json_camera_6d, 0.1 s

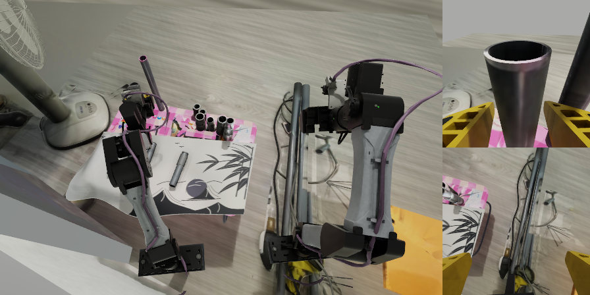R 282 -70 696, 0 -2 100, 100 -5 0, 94. L -322 -201 1006, -16 -79 60, 99 -15 6, 51. Camera 904, -2 -48 -88
{"right": {"position": [0.282, -0.070, 0.696], "rotation": [-0.049, -0.999, -0.022, 0.999, -0.049, -0.005], "gripper": 0.094}, "left": {"position": [-0.322, -0.201, 1.006], "rotation": [-0.049, -0.599, -0.799, 0.986, -0.155, 0.056], "gripper": 0.051}}

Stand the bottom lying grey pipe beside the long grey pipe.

{"right": {"position": [0.282, -0.069, 0.696], "rotation": [-0.049, -0.999, -0.022, 0.999, -0.049, -0.004], "gripper": 0.094}, "left": {"position": [-0.322, -0.200, 1.006], "rotation": [-0.056, -0.593, -0.804, 0.986, -0.158, 0.049], "gripper": 0.051}}
